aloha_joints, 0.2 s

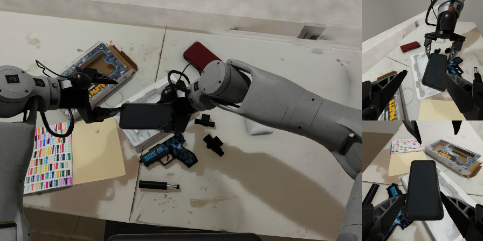R joints -24 -55 0 -91 41 28 37, 401 64 84, 0 64 -77, 100 0 0, 80. L joints 81 -56 -93 -99 6 25 -83, 433 171 157, 30 -72 -63, -94 -32 -7, 82. Camera 107 0 806, 36 0 -93, 0 -100 0
[1.410, -0.980, -1.626, -1.733, 0.111, 0.433, -1.445, 1.00, -0.416, -0.953, -0.003, -1.590, 0.712, 0.496, 0.640, 0.97]

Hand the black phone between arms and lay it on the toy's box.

[1.302, -0.918, -1.432, -1.679, 0.097, 0.392, -1.466, 1.00, -0.416, -0.953, -0.003, -1.590, 0.712, 0.496, 0.640, 0.75]
